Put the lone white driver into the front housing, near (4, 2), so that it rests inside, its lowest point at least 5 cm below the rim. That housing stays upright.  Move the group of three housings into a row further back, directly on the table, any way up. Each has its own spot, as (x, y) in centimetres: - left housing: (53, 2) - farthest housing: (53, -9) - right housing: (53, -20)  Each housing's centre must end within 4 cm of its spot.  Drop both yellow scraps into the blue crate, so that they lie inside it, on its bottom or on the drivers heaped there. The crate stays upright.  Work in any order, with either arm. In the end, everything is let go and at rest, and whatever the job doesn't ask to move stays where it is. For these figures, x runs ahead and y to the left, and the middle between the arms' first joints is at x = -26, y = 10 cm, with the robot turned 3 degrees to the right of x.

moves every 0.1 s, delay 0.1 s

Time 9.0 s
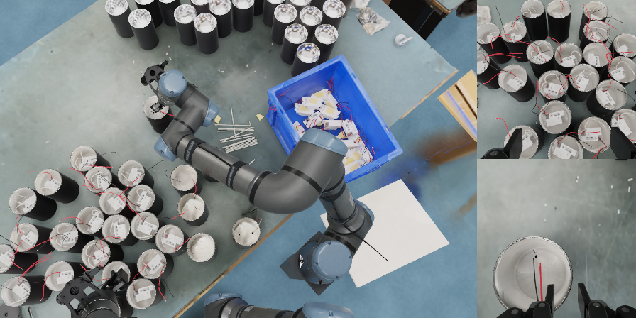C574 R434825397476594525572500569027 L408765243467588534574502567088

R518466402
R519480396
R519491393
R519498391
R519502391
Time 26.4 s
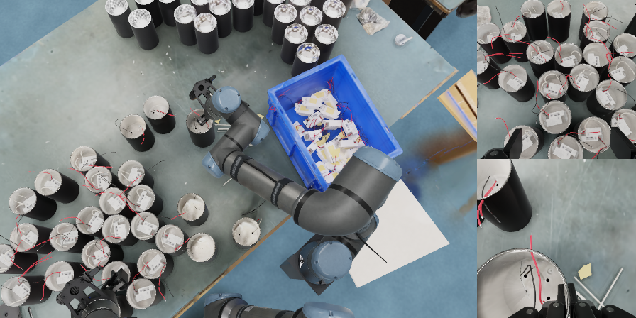C574 R470829390476594525572500569007 L408765243467588534574502567088

R447503594
R445504582
R455510562
R464516545
R477522529
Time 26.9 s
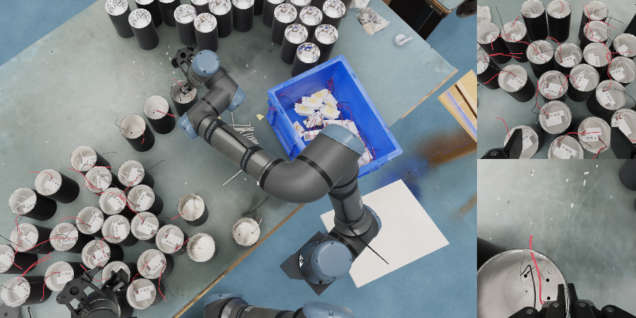C574 R455830417476594525572500569007 L408765243467588534574502567088

R487525517
R493521509
R497515505
R499509502500500500521
R500506501500500500521
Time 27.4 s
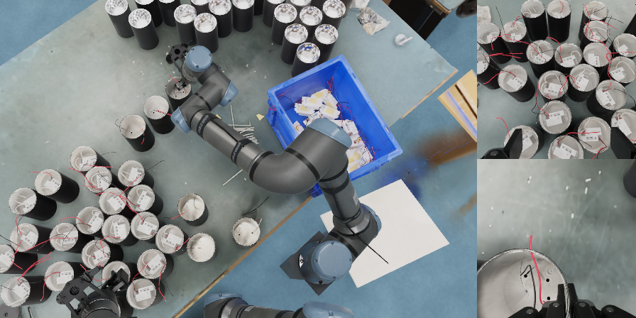C574 R451835423476594525572500569007 L408765243467588534574502567088

R500503501500500500521
R501502500500500499521
R501501499500500499517
R501501499
hold
